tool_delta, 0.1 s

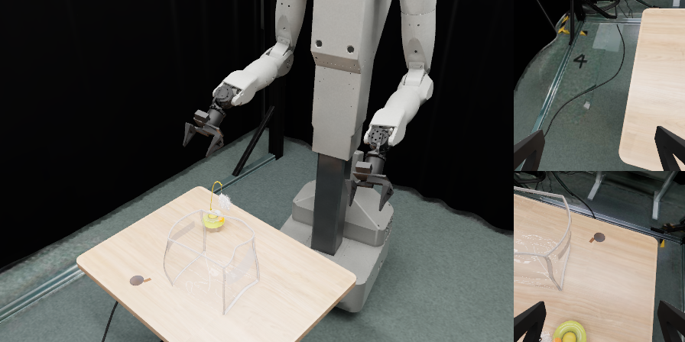R -205 941 1511, -46 60 -66, -87 -16 46, 89. L 326 969 1237, -26 64 -72, -87 17 46, 89. Base. Camera 1300, 0 56 83, 100 0 0

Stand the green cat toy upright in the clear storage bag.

R500500500500500500500 L500500500500500500499 B510500505
